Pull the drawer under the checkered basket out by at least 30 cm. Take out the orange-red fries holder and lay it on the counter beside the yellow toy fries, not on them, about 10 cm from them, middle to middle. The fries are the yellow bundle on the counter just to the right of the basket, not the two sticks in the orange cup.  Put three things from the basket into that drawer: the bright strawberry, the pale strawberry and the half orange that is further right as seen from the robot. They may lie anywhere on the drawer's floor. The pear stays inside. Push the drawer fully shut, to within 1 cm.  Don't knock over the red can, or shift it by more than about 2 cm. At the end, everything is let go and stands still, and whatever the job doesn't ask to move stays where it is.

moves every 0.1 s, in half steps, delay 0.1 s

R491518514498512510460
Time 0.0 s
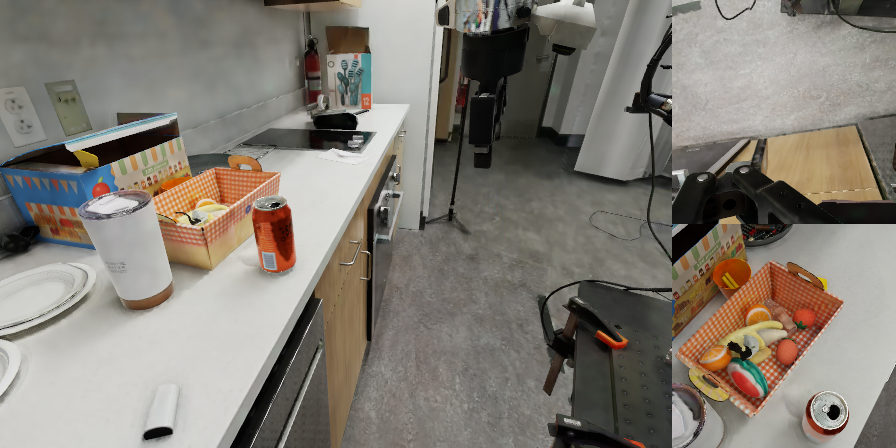C529 R552544376516598512453518414088e639448306

R479538528496524520460
R472556541494536527460
R471566547491542531460
R469568546491546531463
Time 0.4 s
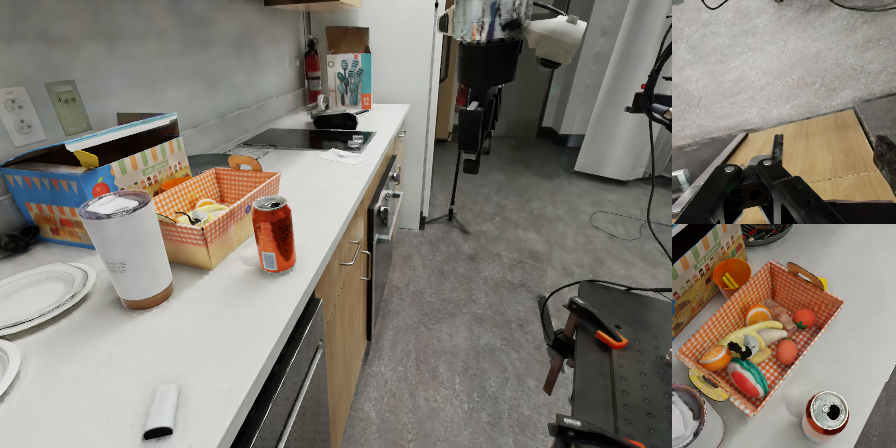C529 R549549380508599509444513418062e638447308

R467566546491546531472
R465564545491546531481
R465564545493546531490
R467564548493546531500
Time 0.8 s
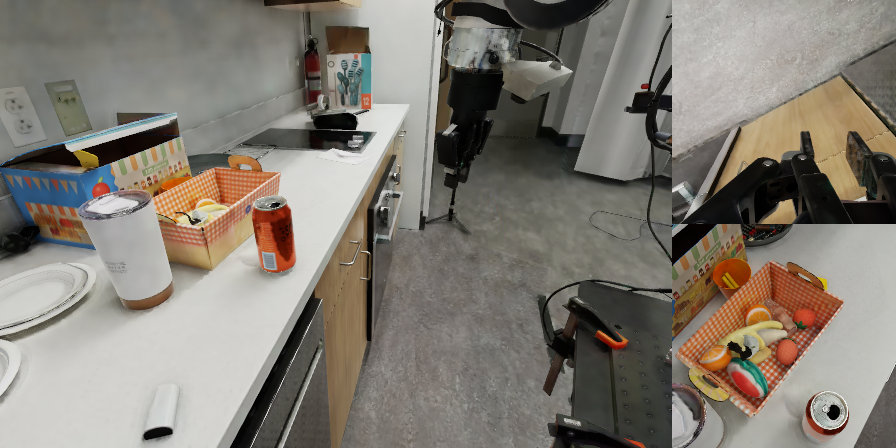C529 R544559387494600505427499432030e633447313

R467564548493546531500
R469564548491546531500
R469564548491546531500
R467564548491546531500
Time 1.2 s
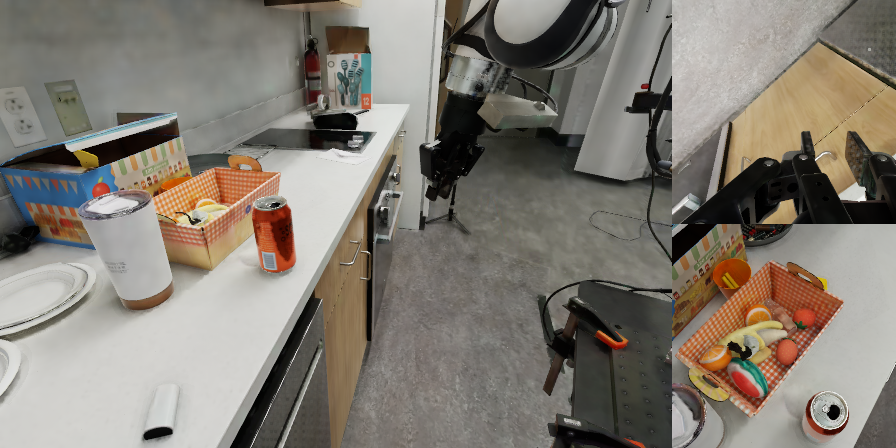C529 R539568394478598505415484451029e627447319

R465566547493542531500
R465566547493540531500
R464566549495540530500
R463566553495540530500
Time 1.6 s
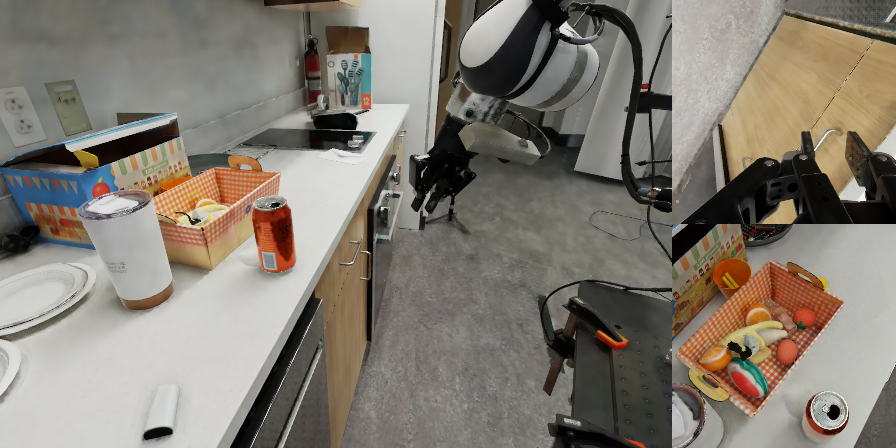C529 R535577400463593507410466473029e618448326

R460564561496538528500
R455564566498538528500
R452564569498538528500
R453562565498536526500
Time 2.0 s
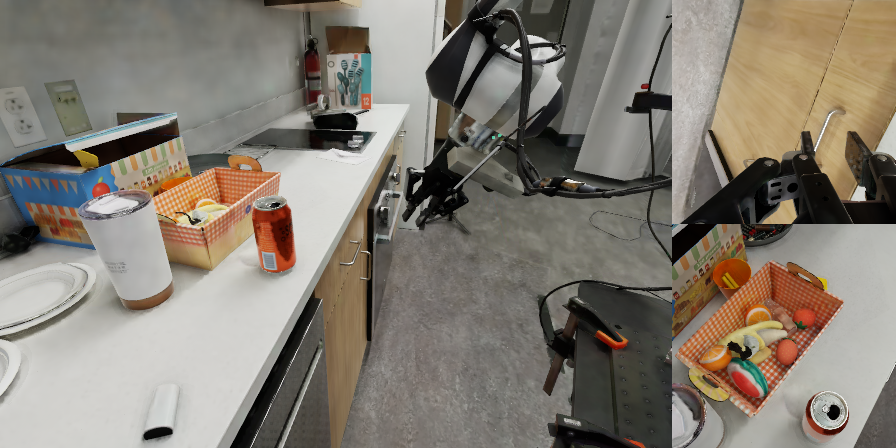C529 R531586406451586512413451494029e607451333

R458556560499532524500
R463548555500528520500
R470530542500518516500
R473522537501514515500
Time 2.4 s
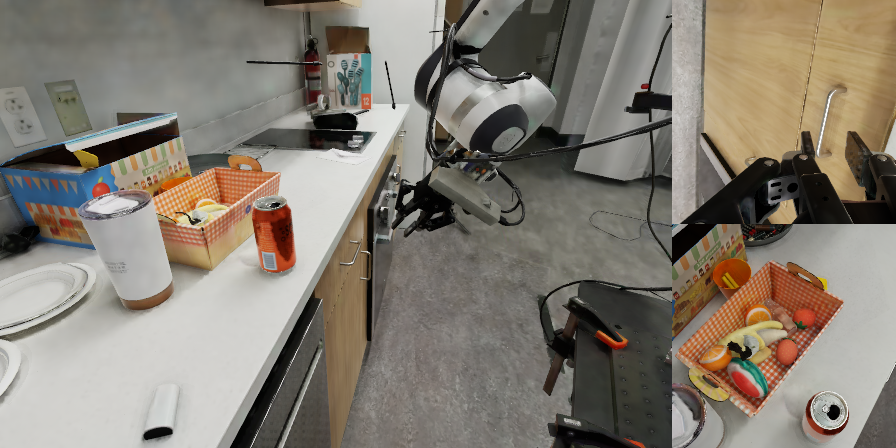C529 R527594412445581520419442510029e597456339

R475516531501512513500
R477514528501510513500
R482514527501510513500
R484514527500510510500
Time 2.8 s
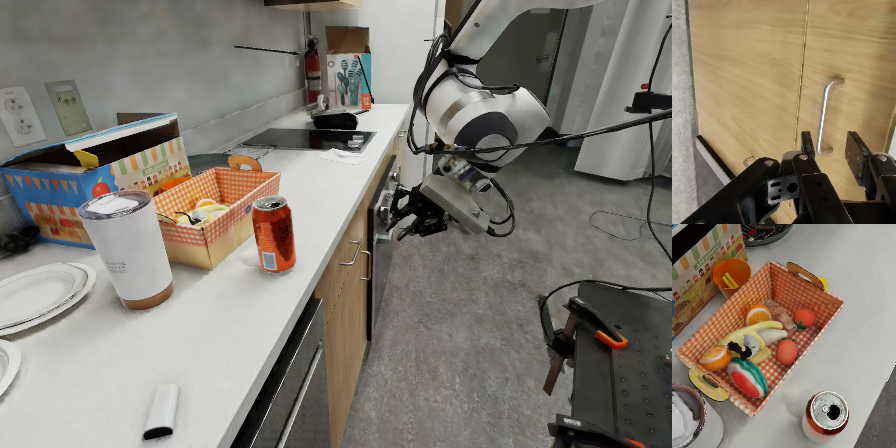C529 R524597415442578523423438516029e594459342

R488514528502510511500
R487512530502510511500
R488510526502508509500
R491506523503504507500
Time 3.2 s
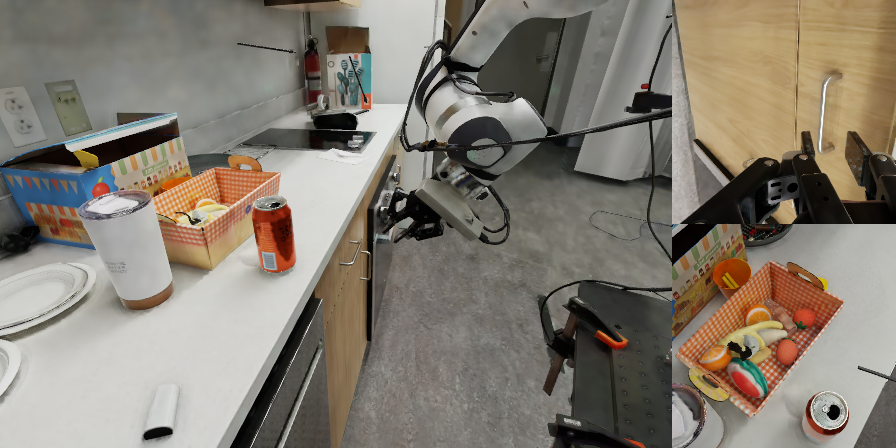C529 R523600417440576525427435521029e592461344

R492502519
R492498517
R495498515
R495496513
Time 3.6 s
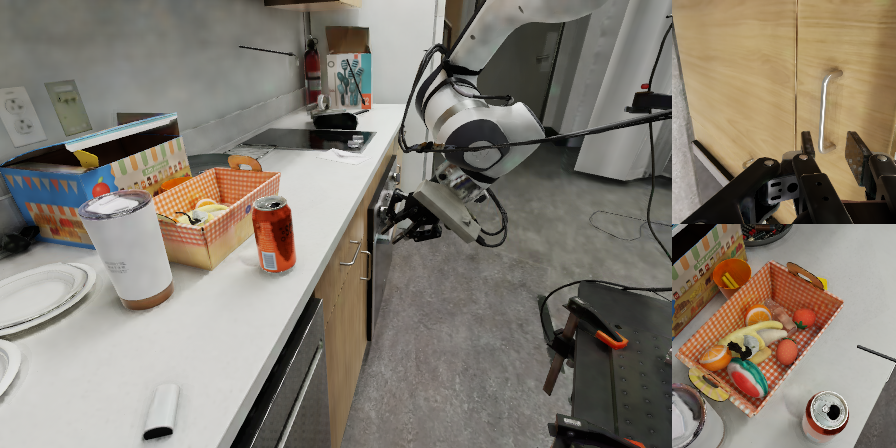C529 R523600418439575526428434521029e591462345

R497498512
R498500508
R499500504
hold
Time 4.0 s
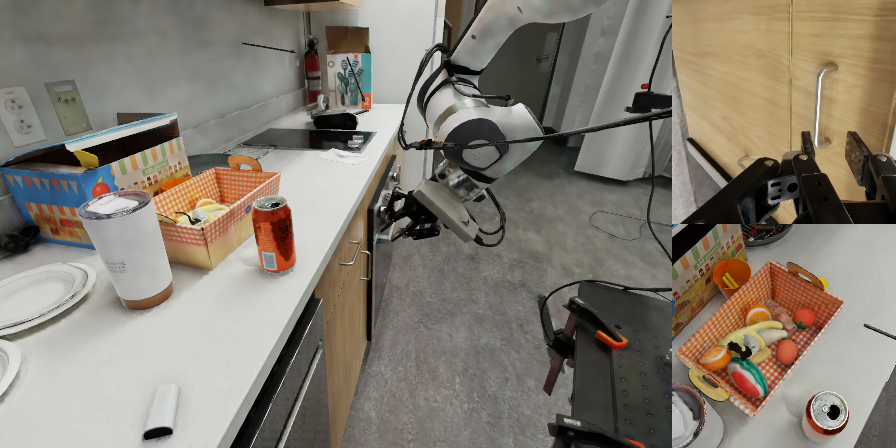C529 R522600419438574527429433521029e591462345

hold
hold
R478520505
R458540513
R449552515
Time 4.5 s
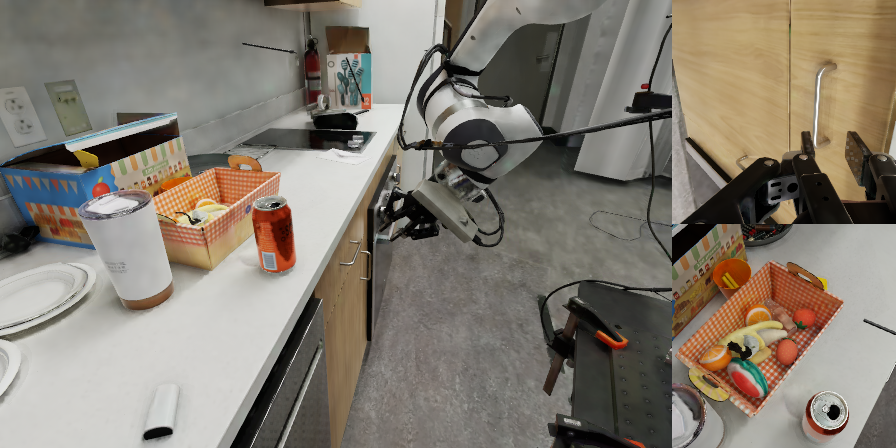C529 R521600420438573527429433521029e590463346

R439568515
R435572514
R436568512
R451550509
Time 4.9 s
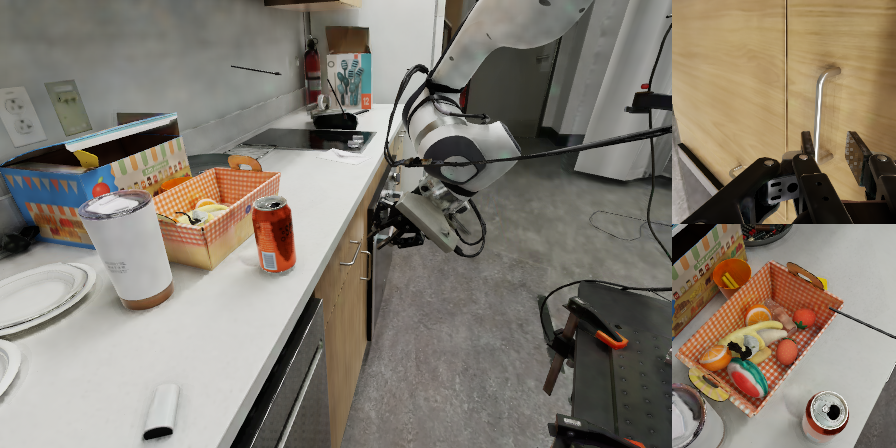C529 R514608423438573527429432521029e583469349

R457542507
R464534506
R468528505
R471526502
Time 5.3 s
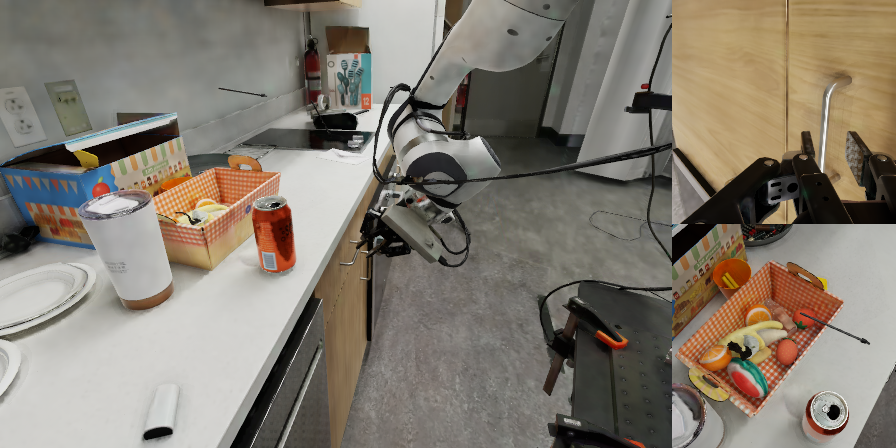C529 R509614425438573527429432520029e577476352

R474524498
R476522497
R483516494
R483514494
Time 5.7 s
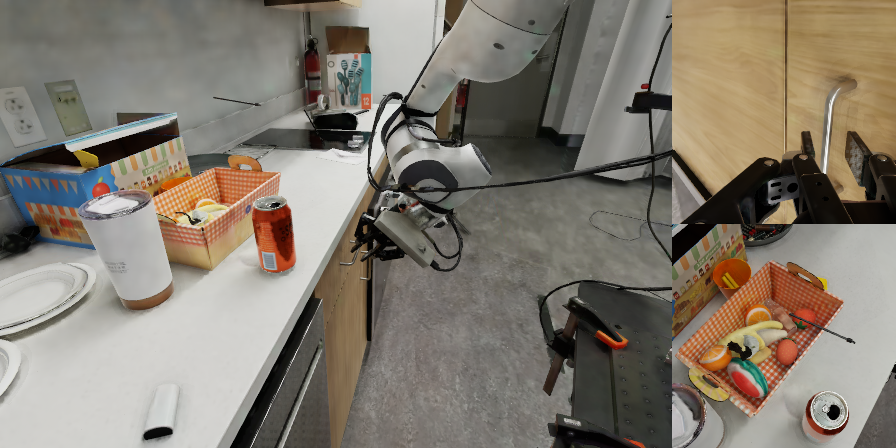C529 R506617426438573527429432520029e575479353

R483514494
R483514494
R485512493
R488510491
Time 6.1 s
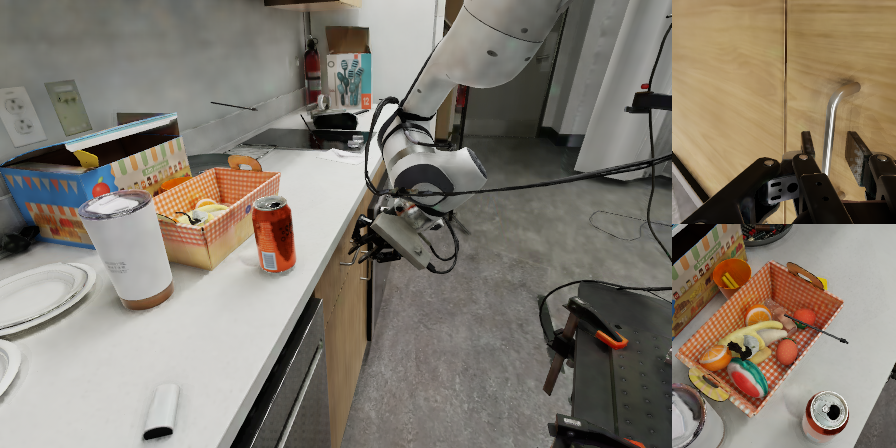C529 R504619426438573527429432520029e574481353

R492506490
R494504490
R494502490
R494502490
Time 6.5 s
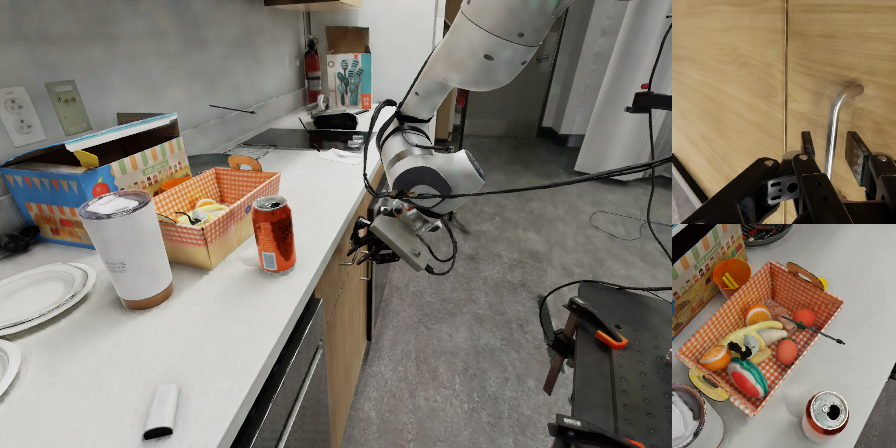C529 R504620427438573527429432520029e573482354

R496502491
R497502493
R501502496
hold
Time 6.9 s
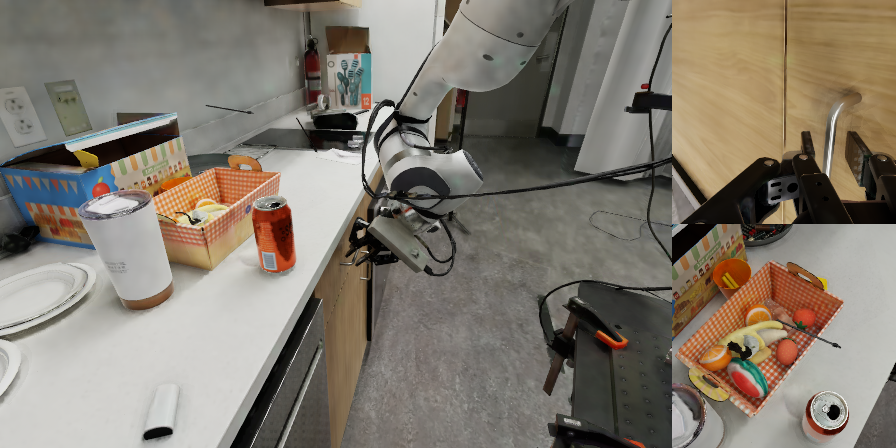C529 R503620425438574527429433520029e573482353

hold
hold
hold
R500500500500500500471
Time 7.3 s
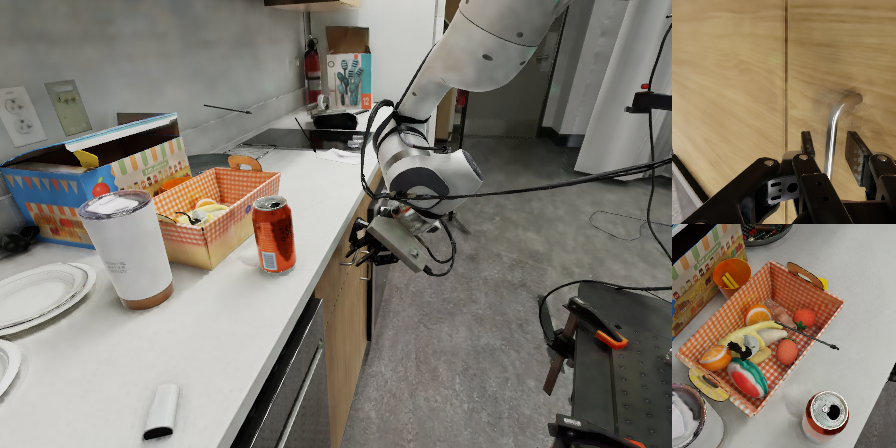C529 R503620425439574527429433521029e572482353

R500500500500500500471
R500500500500500500474
R500500500500500500484
R500500500500500500493
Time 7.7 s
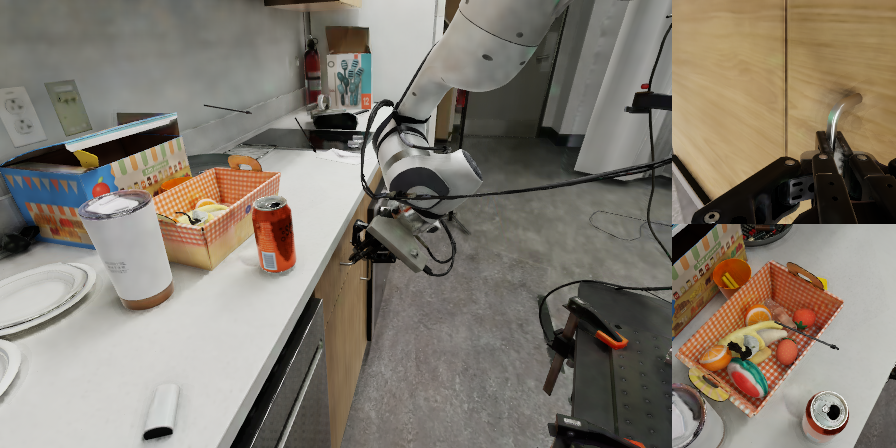C529 R503620425439574527429433521008e573482353

R500500500500500500493
R500500500500500500493
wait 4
R519500496
R537500490
R566500482498500498493
R594500474499500496493
R620500466499500494493
R636500461500502492493
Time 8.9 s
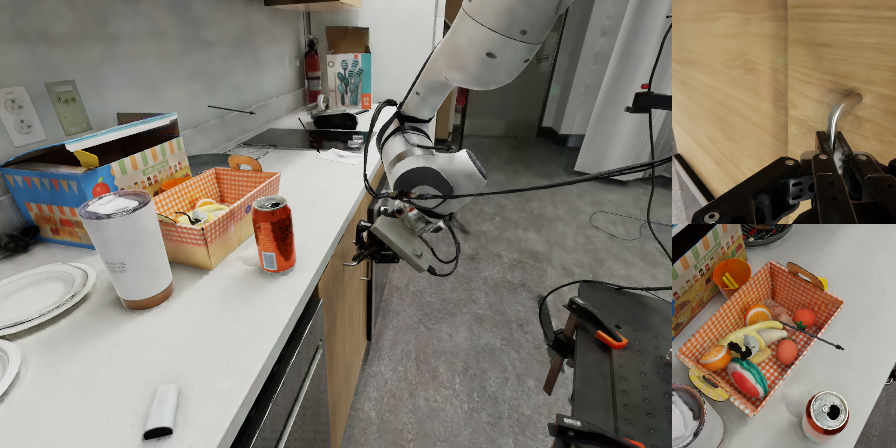C529 R506620424439575527428434521008e574480353

R643500458500502490493
R645500459500500490493
R614498466502500492493
R612498468501500494493
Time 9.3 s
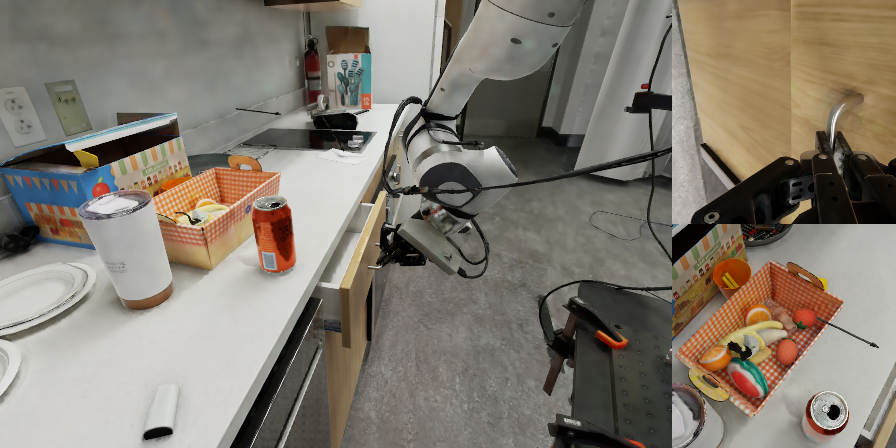C529 R521620420443577527426437522008e578475351

R610498467501500494493
R616498467501500494493
R597498470
R603498470501500494493
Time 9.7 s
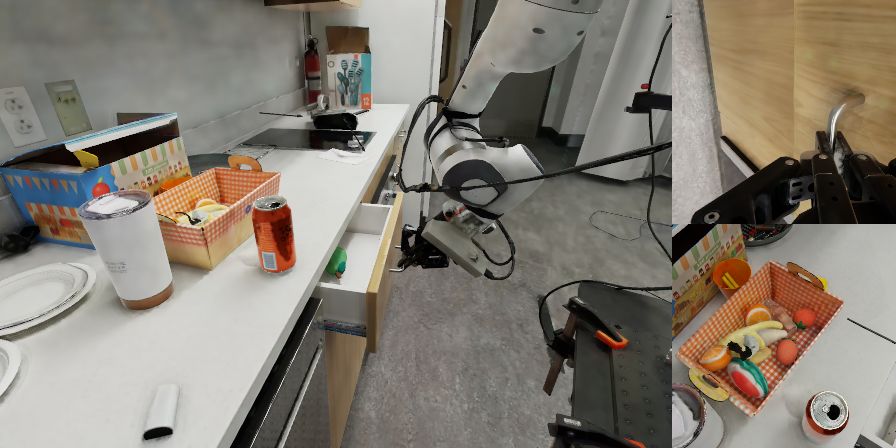C529 R531620417445579527424439523008e581471350

R608498467501500494493
R617498465502500492493
R599498469
R605496468501500494493
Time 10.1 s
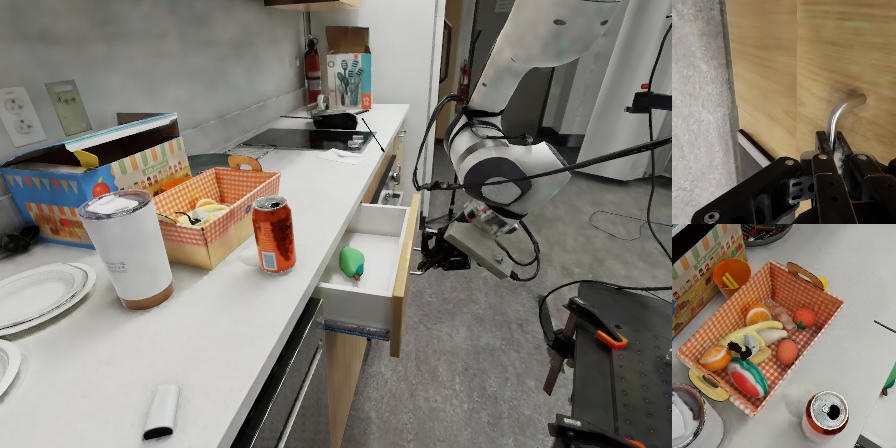C529 R543621414449581528422442523008e585468349

R608496467503500495493
R617496465503500495493
R597496470
R601496469501500496493
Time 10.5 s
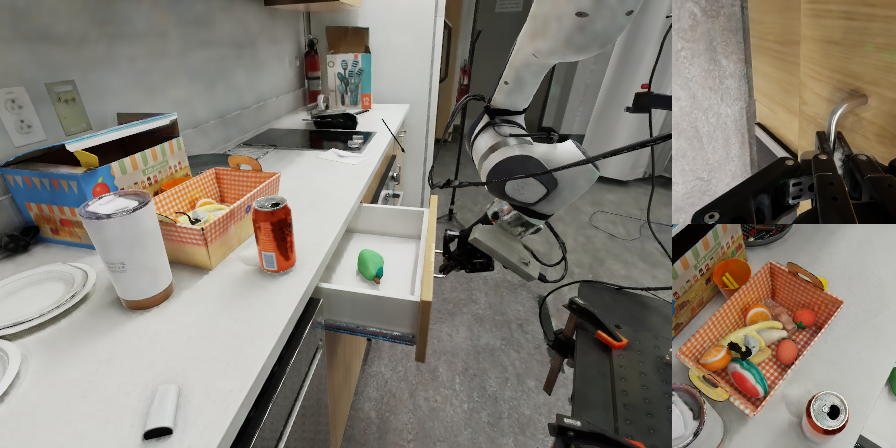C529 R555621411452583528420445524008e588465348

R604496468501500496493
R612496466501500494493
R593496470
R599496469
